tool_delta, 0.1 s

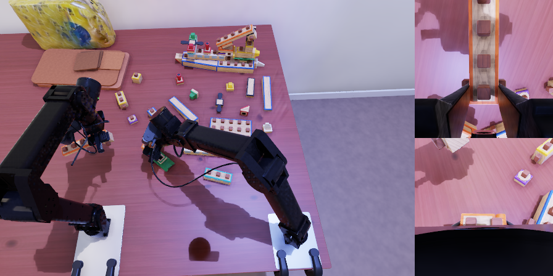R -208 792 403, -65 73 21, 30 0 95, 63. L -345 715 392, -10 99 13, -34 -15 93, 31. Camera 851, 0 88 47, 100 0 0

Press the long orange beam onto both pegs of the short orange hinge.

R526507517499504501460 L518497486494495507469
